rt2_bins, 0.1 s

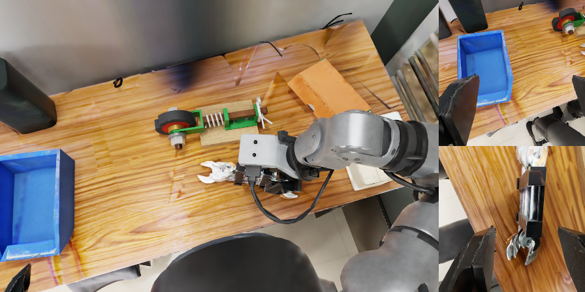R 209 -109 92, 10 30 -95, 93 -38 -3, 53. L 156 284 236, 75 -31 -58, -34 -94 6, 80. Camera 87 15 698, 30 -8 -95, -27 -96 0

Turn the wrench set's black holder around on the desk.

0 128 128 126 128 128 129 89 128 128 128 128 128 128 0
